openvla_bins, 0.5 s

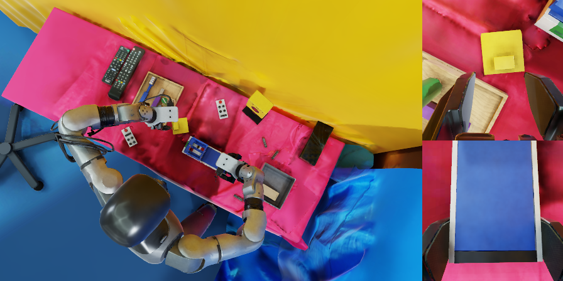R 47 87 1112, -52 -15 84, 48 -86 14, 66. L -148 -69 1079, 45 10 89, 3 99 -13, 44. Camera 1131, 0 -14 -99

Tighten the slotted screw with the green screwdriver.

128 128 128 128 128 128 80 129 130 132 124 132 114 139
